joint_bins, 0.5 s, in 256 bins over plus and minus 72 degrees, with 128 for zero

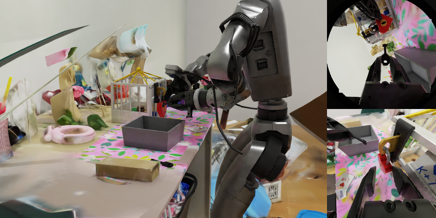R joints -30 -39 49 2 33 7 20, 262 -9 69, 37 79 -49, 90 -43 -2, 34. L joints -30 59 -107 -29 52 79 29, 213 104 100, 91 -34 -22, -5 44 -90, 17. Camera -66 1226 368, 26 -94 -24, -96 -26 0

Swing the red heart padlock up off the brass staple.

130 133 121 129 153 142 130 80 128 128 128 128 128 128 128 0
